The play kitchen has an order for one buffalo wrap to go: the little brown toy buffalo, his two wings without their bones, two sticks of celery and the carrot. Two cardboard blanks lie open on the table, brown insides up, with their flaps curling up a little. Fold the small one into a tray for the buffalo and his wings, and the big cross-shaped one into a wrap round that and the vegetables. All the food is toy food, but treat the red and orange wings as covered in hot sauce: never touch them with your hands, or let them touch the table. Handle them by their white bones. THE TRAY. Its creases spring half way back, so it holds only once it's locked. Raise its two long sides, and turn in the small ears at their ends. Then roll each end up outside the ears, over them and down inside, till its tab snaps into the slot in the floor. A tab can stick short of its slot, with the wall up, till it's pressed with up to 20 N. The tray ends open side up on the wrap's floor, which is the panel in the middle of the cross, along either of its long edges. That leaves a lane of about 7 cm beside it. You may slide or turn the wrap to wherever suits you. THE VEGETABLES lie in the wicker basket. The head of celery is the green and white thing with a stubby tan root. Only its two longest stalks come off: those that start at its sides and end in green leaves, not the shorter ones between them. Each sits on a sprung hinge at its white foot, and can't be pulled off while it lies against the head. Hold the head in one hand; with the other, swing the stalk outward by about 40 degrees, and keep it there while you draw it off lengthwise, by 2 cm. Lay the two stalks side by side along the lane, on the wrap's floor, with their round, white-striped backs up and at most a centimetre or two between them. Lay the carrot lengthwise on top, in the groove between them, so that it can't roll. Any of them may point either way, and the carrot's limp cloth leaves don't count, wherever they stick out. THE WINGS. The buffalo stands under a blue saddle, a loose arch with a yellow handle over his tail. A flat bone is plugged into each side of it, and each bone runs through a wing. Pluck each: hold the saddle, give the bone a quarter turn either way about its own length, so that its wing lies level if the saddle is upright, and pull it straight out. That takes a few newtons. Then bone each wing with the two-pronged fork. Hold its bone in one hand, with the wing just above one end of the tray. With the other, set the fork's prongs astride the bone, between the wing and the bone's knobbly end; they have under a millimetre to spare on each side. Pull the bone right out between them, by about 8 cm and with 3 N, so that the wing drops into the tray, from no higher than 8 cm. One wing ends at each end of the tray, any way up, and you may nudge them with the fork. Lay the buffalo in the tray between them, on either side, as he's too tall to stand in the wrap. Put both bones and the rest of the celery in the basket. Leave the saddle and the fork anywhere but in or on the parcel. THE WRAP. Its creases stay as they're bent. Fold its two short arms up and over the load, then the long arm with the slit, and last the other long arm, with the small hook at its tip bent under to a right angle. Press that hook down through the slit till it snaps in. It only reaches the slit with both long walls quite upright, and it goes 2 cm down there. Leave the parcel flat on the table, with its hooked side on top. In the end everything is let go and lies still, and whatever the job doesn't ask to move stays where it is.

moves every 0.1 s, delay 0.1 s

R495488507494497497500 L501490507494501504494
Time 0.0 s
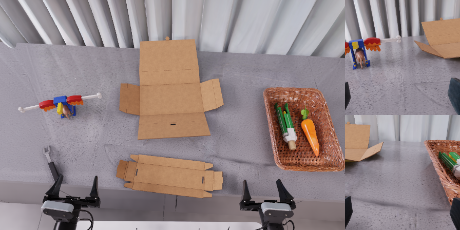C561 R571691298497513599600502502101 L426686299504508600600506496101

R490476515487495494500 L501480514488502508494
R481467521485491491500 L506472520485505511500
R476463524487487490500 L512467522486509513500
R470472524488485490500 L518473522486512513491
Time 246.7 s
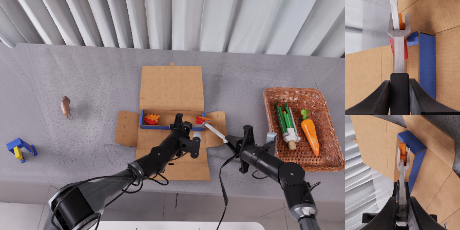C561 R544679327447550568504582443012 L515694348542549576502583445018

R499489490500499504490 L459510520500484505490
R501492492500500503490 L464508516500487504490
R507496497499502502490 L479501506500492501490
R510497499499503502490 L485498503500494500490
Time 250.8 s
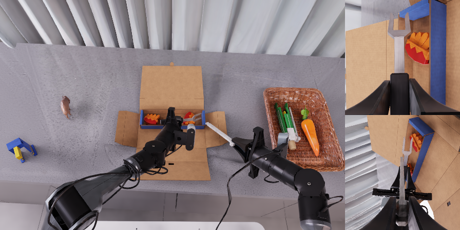C561 R547666320444547568507585447012 L505691354529554579501582443018

R538508513513508484490 L469486510485502511490
R540511513512508483490 L472492509483507506490
R541511513512508482490 L476495508483510503490
R541510513511508482490 L480498507484514498490
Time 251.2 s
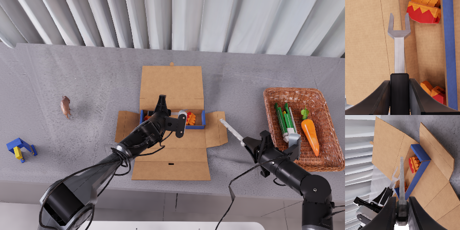C561 R556668321455547576523588459012 L493688358519571568490570429018

R542510513511508481490 L483499506485516495490
R542509512510508481490 L493497504491512493490
R542508512509508481490 L502494503497507493490
R542507511508508481490 L507491502501503494490
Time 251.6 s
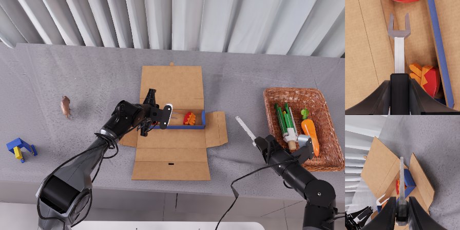C561 R567670322468547582544584469012 L485690360526583550480556419018

R543507511507508480490 L509490502502501494490
R543507510506507480490 L510490503502501494490
R544507510505507480490 L510491503503500494490
R544508509504506480490 L510491503503500493490
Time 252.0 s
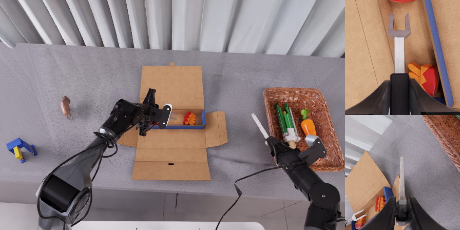C561 R577670324480546586563573475012 L485690359526583549478555419018

R545509509503506480490 L509491503503500493490
R545509509502506479490 L509491503503500493490
R545509509501506479490 L509491503503500494490
R545508509500506479490 L509491503503500494490
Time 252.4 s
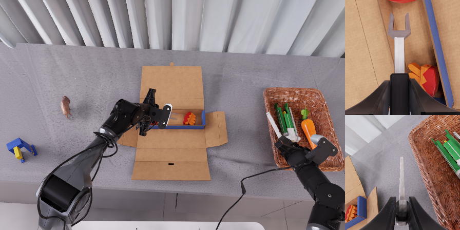C561 R587671325492546588580555478012 L485690360526583549478555419018

R546507508500505479490 L509491503503500493490
R535517506500505486490 L509491503503500493490
R523529504500504493490 L509491503503500494490
R514537503500505500490 L509491503503500494490
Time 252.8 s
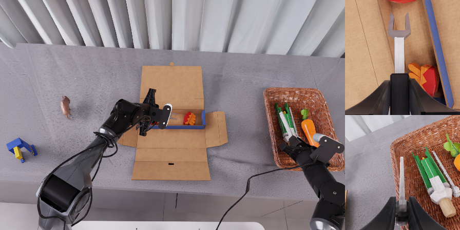C561 R596674326501547588591536480012 L485690359526583549478555419018

R510539502499505502490 L509491503503500494490
R510533501499505503490 L509491503503500494490
R508529501499504503490 L509491503503500494490
R507525500499504503490 L508491503503500493490
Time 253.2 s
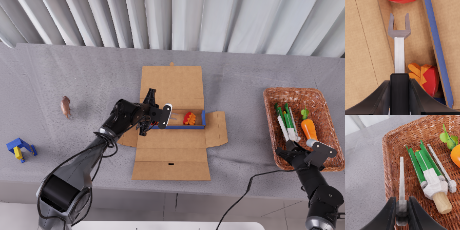C561 R597683326502546589592534480012 L485690359526583549478555419018

R505523500498503503490 L508491503503500493490
R505519499498503503490 L507492503503500495490
R504518499498503504490 L507493502502500495490
R503518499498503504490 L506493502502500495490
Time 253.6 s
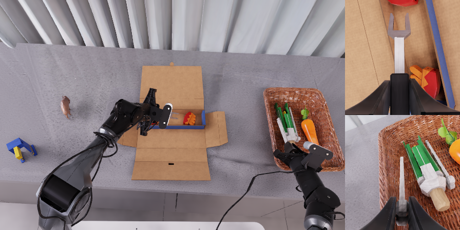C561 R598687327503546589592533480012 L486690360528582549479555419018

R502519499498503505490 L506493502502500496490
R502519499498502504490 L506493502502500496490
R500519500498501504490 L506493502502500496490
R500516500498501504490 L506493502502500496490
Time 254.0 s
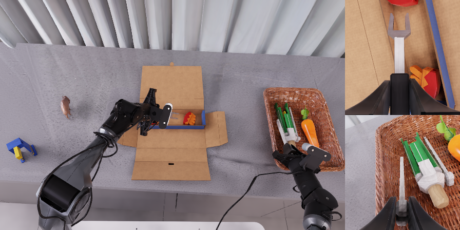C561 R598689326504546589592532479012 L486690360528582549479555419018

R500513499498502505490 L506493502502500496490
R500511499498502505490 L506493502502500496490
R499510499498501505490 L505493502502500496490
R499510499498501505490 L505493502502500496490
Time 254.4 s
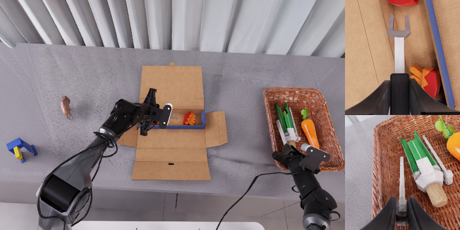C561 R599691326504546589592532479012 L486690360528582549479555419018

R499510499498501505490 L505493502502500496490
R499510499499501505490 L505493502502500496490
R499510499499501505490 L505493502502500496490
R499510499498501505490 L505493502503500496490
R498510499498501506490 L505493502503500497490
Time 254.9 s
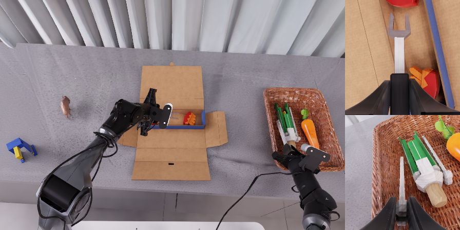C561 R599691326505545589592532479012 L486689360528582549480555419018

R498510499498501506490 L505494502502500497490
R499510499498501505490 L504494502502500497490
R498510499498501505490 L503494502502500497490
R498510499498501505490 L503494502502500497490
R498510499498501505490 L504494502502500497490
R499510499498501505490 L504494502502500497490
R499510499498501505490 L504494502502500497490
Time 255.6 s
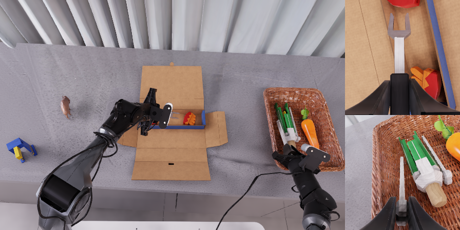C561 R599691326505546589592532478012 L486689360528582549480556419018

R498508499499501505490 L504494502502500497490
R498507500499501505490 L504494502502500497490
R498506500499500504490 L504495501502500497490
R499506500499500504490 L503496501
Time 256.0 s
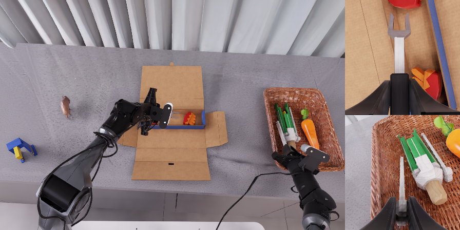C561 R599692326505546589592533478012 L487689360529582550480556420018

R499506500499500504490 L501497500
R499505500499500504490 L500498499
R498504500499500504490 L500498499
R498504500499500503490 L500498499
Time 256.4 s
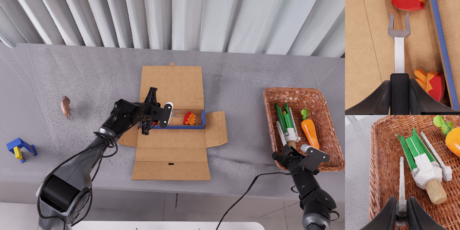C561 R599692326505547588591534478012 L487688360530581551481557420018

R498504500500500503490 L501498499
R498504500 L501498499
R498504500 L500498499
R498504500499500503490 L500498499
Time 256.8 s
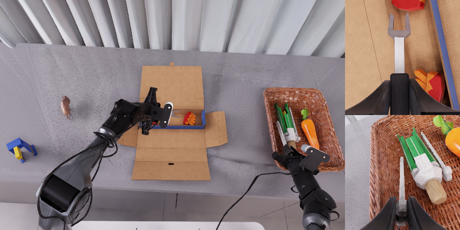C561 R599692326505546588591534478012 L487688360530581551481557420018

R498505500499500503490 L500498499
R498504500499500503490 L500505499
R498504500 L500512500
R498504500499500503490 L500518501
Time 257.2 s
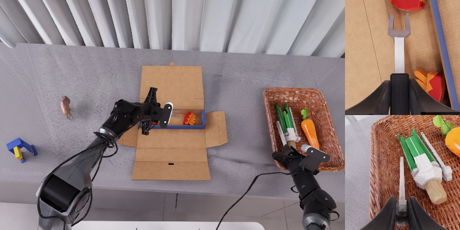C561 R599692326505546588591534477012 L487689360530581551481557420018

R498504500 L500521501
R499504499 L504518501
R499504500 L508516501
R498504500 L514511500
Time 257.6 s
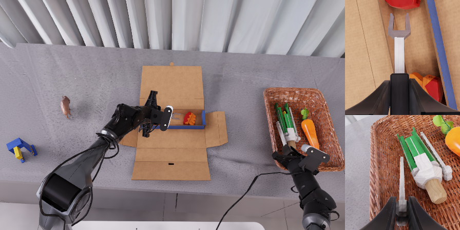C561 R599692326505547588591534477012 L488694361531580552481558421018

R498504500 L518507499
R498504500 L522503499
R498504500 L522499500
R499504500 L514499500
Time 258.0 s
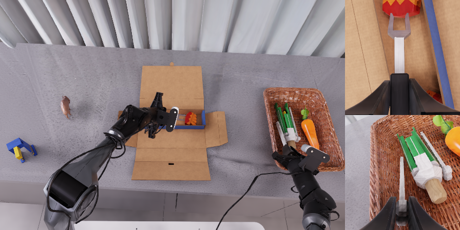C561 R599692326505547588591534477012 L493696361531580551482558421018

R499504500 L506502499
R499504500 L496499499
R498504500 L490495499
R498504500 L490489498
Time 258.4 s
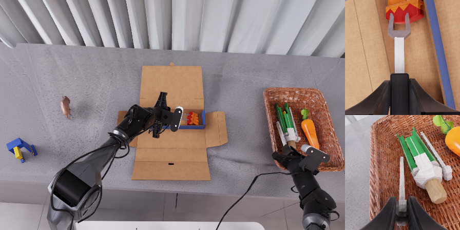C561 R599692326505547588591534477012 L496696361532580552482558421018

R498504500 L491483497
R499504500 L492478497500501500490
R499504500 L493474498
R498504500 L495480499
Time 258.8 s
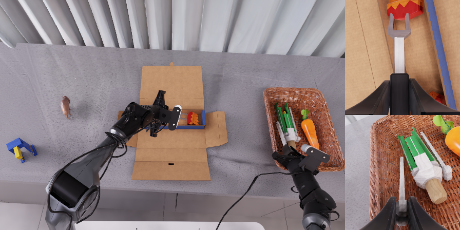C561 R599692326505547588591534477011 L494692361531581551481557420018

R498504500 L497487499
R498504500 L498493499
R498504500 L498495499
R498504500 L498495499
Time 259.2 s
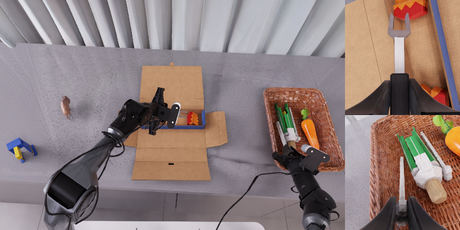C561 R599692326505547588591534477011 L493689361531580551481558421018

R499504500 L498495499
R499504500 L498496499
R498504500 L499497500
R498504500
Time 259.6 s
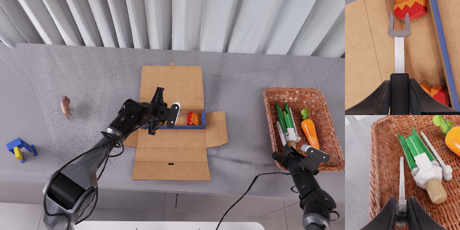C561 R599692326505547588591534477011 L493688360532580551481558421018

R498503500
R498504500
R498504500
R499504500
R499504500
R499504500
R498503500
R498503500
R498504500
R499504500
R499503500
R498504500
R498504500
R498504500
R498503500
R498503500
R499504500 L499480499
R499504500 L499460498
R498503500 L485469492497494498490
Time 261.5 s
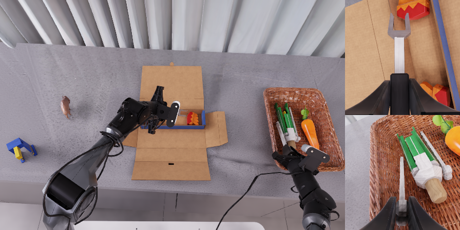C561 R599692326505547588591535477011 L493684361532580551481558421018

R498503500 L471490486494488496490
R498504500 L471506487493487496490
R499504500 L468513487492485494490
R499503500 L467514486493483493490
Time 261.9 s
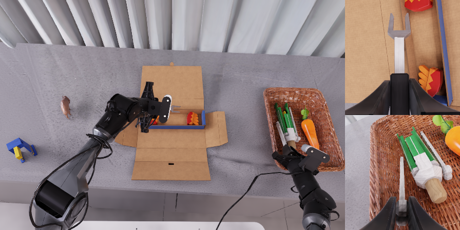C561 R599692326505547588591535477011 L485678357529581551491555417018

R499503500 L473511489495486494490
R498504500 L472511489495484493490
R498503500 L468512488495483492490
R498503500 L474512491495486494490
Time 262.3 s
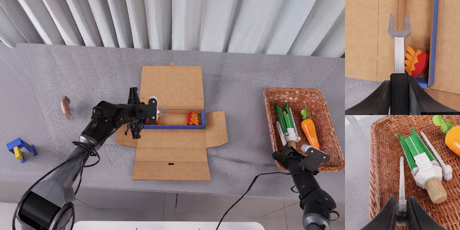C561 R599692326505547588591535477011 L475679353526582551509551414018

R498503500 L473513490496484494490
R498503500 L469515489495482493490
R498503500 L475515491496485494490
R498503500 L472515491496484494490
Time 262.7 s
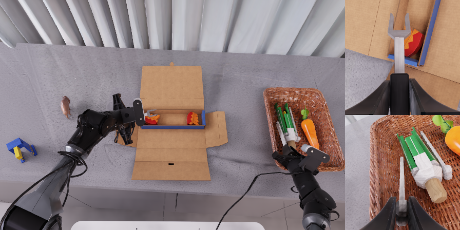C561 R599692326505547588591535477011 L464680348522582553528546416018

R498503500 L469517490496482492490
R498502500 L476516492496486494490
R498502500 L474517492496485494490
R498502500 L471519490496482493490
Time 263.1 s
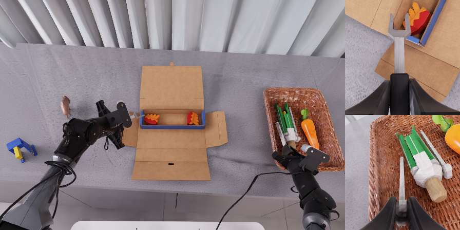C561 R599693326504547588591535477011 L455682345519582555545542421018

R498501500 L466521488496479491490
L462522488496477490490
L463523488496477490490
L464524487496477491490
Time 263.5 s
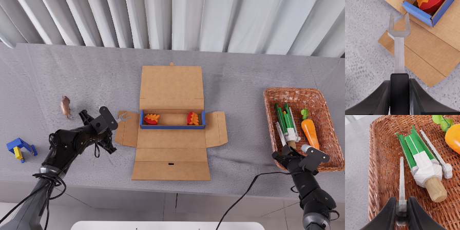C561 R599693326504547588591535477011 L443685340514581557565536433018

L464524488496477491490
L464524488496476491490
L464524488497476491490
L465524488497477490490
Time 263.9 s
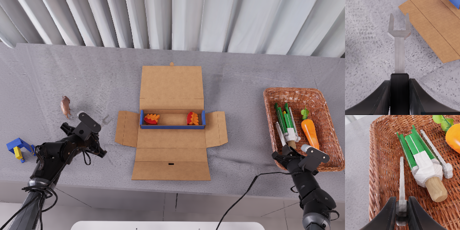C561 R599693326504547588591536477011 L430688335506581559584528453018

L465524489497477491490
L466523489498477491490
L467523489498477491490
L466523488498477491490
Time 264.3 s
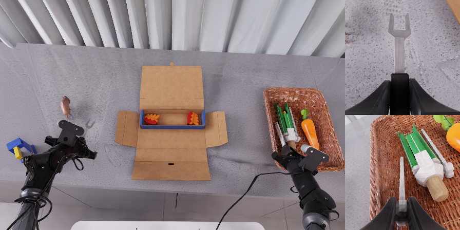C561 R598693326504547588590536477011 L419691330498580560595520477018

L466524488498476491490
L466524488498476491490
L466524488498477491490
L466523488499477491490
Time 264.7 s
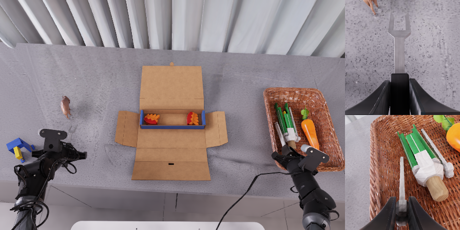C561 R598693326504547588590536477011 L408694325489580560599511503018

L467523487499477491490
L469523488499478491490
L478521492498484493490
L488523496498492496490
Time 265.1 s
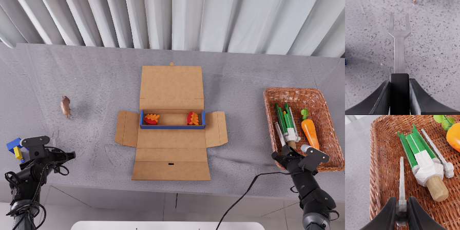C561 R598693326504547588590536477011 L397697320481579558596502528018

L495526499497497498490
L498529500497499499490
L499530500497500499490
L499530500496500499490
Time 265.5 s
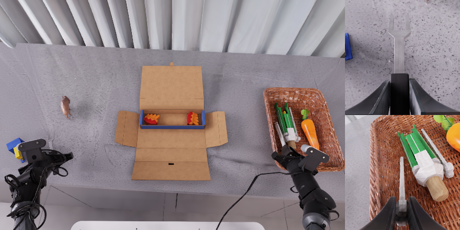C561 R598693326504547588590536477011 L395700320479578559594500534018

L499529500496500499490
L499528500496500499490
L499527500496500499490
L499527500496501499490
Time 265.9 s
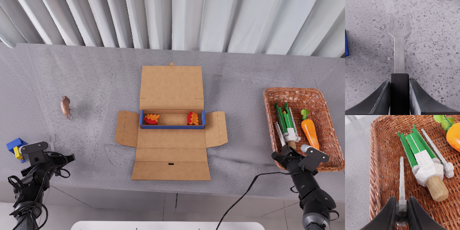C561 R598693326504547588590536477011 L395703320478577560594500534018

L499527499496501499490
L500525499495501499490
L500522499495500499490
L500520499495500499490
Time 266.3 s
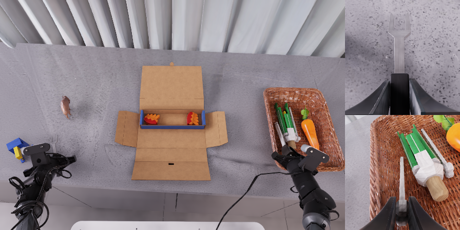C561 R598693326504547588590536477011 L395706320479577560594500533018

L499519498495500499490
L500519498494501499490
L500519498494501499490
L500519498494501499490
L500519498494501499490
L500519498494501500490
L500519498494501500490
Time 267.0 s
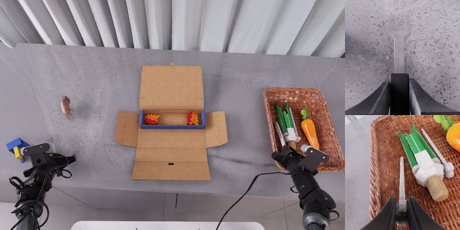C561 R598693326504547588590536477011 L395706320478577560594499534018

L500515498496501500490
L501512499497501499490
L501512499497501499490
L501512499497501499490
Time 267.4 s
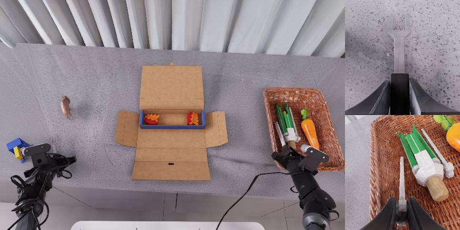C561 R598693326504547588590536477011 L395708320478578559594501534018

L500512498496500499490
L500512498496500499490
L500512498496500499490
L500512498496500499490
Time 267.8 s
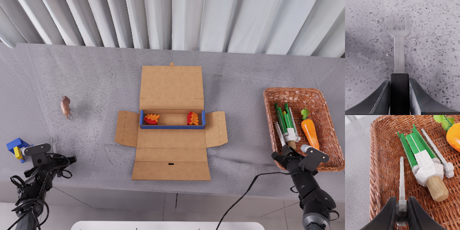C561 R598693326504547588590536477011 L395708320478578559594500534018

L500512498497500499490
L500512498497500499490
L500512498496501500490
L500511499496501499490
L500511499496501499490
L500511499496501500490
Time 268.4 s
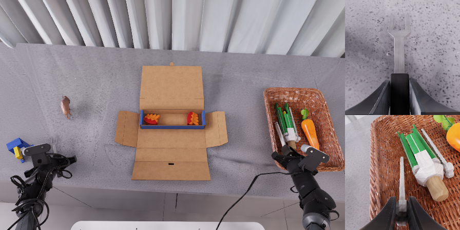C561 R598693326504547588590536477011 L395708320478578559594500534018

L501511499497500499490
L501511499497500499490
R500500500500500500520 L500511499497500499523
R500500500500500500520 L500511499497501500523
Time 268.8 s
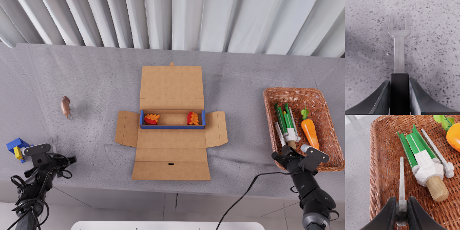C561 R598693326504547588590536477013 L395708320478578559594500534020

R500500500500500500514 L500511499497501500518
L500511499496501500500
L501511498496501499500
L501511498496501499500
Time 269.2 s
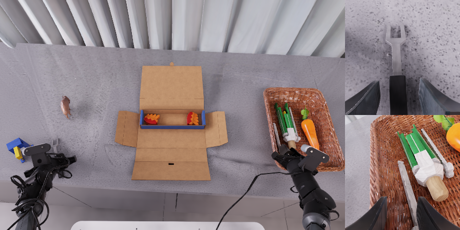C561 R598693326504547588590536477030 L395708320478578559594500534039

L501511498496501499500
L500496499497500499500
L500481499497500499500
L499473500497500500500
R502489500 L498478513495501499509
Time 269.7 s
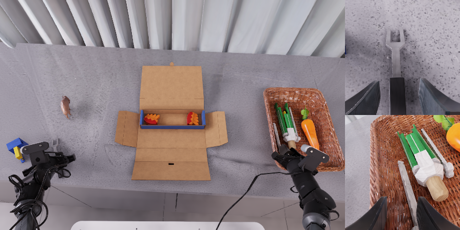C561 R598693326504547588590536477030 L395703320479578559594500534039

R504478499500501499500 L498488527494502498509
R505470500 L499495533493502498505
R510473503497499495500 L499499536493502498510
R515481505493496493500 L498498538493502498510
